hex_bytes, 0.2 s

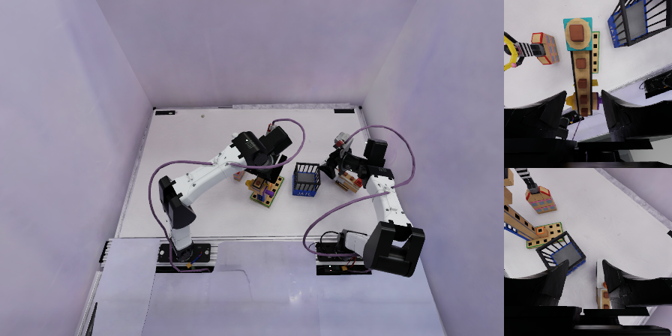R 280 780 491, -66 42 63, 68 -3 73, 71. L 25 729 405, 17 91 39, 88 3 -47, 70. Camera 953, -2 86 51, 100 2 0

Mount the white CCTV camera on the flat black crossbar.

7A78AB77B7CA74E81D20780B7F47BE800800800243
